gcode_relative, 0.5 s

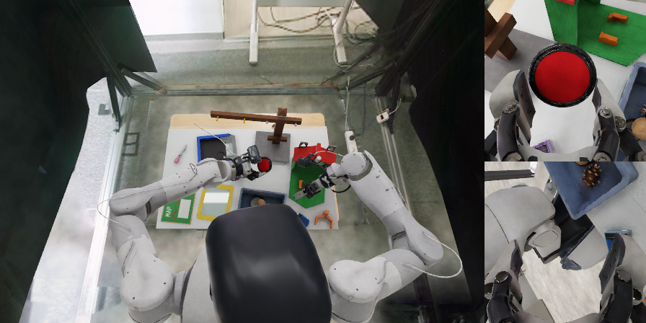R 333 -198 178, -26 69 -67, 39 -56 -73, 84. L 471 -57 146, 30 -85 -44, -95 -31 -6, 65. Camera 29 17 1239, 39 1 -92, 0 -100 -1

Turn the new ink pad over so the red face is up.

T1 G91 G1 X-22.3 Y-24.1 Z-37.9 A-16.7 B-5.1 C10.4 S85.1
T2 G91 G1 X7.4 Y-17.5 Z-43.4 A18.6 B6.4 C-2.1 S24.5
